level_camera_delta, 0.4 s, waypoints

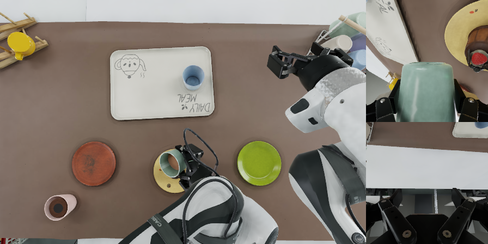R 251 505 232, -8 67 74, -100 -2 -9, 87. L -12 725 -17, -54 70 47, -11 49 -86, 68. Camera 862, 1 99 12, 100 -1 0

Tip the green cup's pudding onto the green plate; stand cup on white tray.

R500500500500500500501 L586505508514520495460
